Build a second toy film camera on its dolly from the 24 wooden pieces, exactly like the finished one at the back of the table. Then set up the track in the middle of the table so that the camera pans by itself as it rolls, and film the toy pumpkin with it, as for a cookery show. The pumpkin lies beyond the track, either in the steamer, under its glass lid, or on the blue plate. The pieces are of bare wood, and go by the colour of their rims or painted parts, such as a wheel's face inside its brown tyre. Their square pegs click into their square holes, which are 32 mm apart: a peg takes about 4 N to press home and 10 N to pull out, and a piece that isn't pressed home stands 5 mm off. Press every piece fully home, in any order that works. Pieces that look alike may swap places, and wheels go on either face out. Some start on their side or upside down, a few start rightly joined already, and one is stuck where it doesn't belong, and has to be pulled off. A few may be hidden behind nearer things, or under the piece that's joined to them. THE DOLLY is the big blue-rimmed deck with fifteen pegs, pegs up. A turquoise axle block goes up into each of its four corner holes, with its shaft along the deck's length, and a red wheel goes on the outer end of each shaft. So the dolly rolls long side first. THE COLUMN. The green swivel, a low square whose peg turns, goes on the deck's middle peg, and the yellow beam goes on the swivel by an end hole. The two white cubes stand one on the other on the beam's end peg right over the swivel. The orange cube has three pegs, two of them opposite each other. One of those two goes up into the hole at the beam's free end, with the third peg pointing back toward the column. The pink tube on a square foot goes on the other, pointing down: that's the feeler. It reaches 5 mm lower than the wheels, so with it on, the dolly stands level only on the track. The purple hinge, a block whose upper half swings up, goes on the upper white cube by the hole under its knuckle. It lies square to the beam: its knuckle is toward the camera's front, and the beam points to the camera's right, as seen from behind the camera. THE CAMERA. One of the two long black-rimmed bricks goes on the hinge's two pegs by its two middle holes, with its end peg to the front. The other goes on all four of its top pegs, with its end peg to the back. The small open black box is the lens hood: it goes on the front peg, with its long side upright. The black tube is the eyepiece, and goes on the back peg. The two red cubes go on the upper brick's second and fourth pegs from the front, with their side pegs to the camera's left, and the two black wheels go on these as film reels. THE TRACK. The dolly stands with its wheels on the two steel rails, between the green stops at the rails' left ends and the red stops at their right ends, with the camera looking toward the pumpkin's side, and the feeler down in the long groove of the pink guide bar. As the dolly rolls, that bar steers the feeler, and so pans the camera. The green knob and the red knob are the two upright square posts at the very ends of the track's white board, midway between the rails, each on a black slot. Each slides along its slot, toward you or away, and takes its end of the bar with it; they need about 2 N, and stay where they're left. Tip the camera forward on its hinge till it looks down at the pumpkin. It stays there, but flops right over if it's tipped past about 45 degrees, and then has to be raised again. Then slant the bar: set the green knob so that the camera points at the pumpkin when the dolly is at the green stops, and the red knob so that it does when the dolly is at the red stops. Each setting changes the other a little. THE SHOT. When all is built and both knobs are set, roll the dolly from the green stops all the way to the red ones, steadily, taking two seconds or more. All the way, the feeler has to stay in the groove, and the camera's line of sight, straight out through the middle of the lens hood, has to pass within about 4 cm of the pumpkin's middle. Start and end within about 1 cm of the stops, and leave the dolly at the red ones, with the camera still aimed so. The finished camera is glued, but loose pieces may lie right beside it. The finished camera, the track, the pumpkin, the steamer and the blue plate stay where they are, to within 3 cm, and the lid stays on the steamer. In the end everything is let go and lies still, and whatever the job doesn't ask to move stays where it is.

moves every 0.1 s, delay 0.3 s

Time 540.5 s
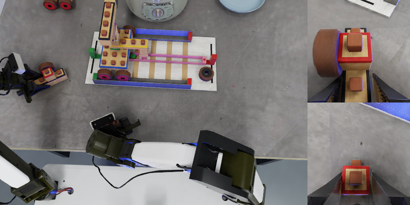C570 R459692308471570565591500541032 L402692345563571531545499411033

R499502497499499500470 L499500501501500500470
R499499497 L499498501
R500496497 L500495501
R501489497 L500487500
R501481497 L500480500
R500476497 L499474502
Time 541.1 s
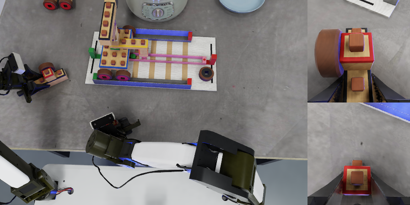C570 R459692308471571565591500541031 L402691345564571531545499411031

R501476497 L499473502
R502486497 L499482501
R501494498 L499491501
R501499498 L499496501
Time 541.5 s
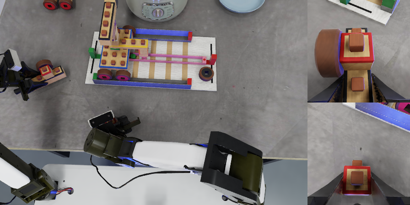C570 R460686307471571565591500541031 L402685344564571531545498411031

R500499498 L499496502
R500498498 L499496502
R500498498 L499496502
R500499498 L499496502
